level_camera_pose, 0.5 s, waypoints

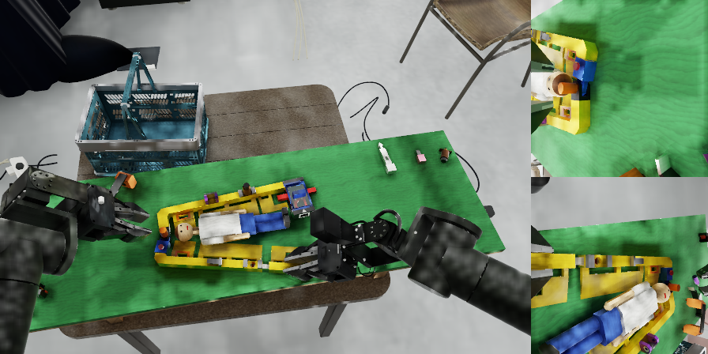R 55 770 298, -77 64 4, 6 0 100, 16. L -239 711 358, 62 77 16, -25 0 97, 27. Camera 937, 0 84 55, 100 0 0
R514692325423564504506500600016 L440678339562577516475500597027

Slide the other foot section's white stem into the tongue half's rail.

R510692325423564505506500600000 L440678339562577516475500597028
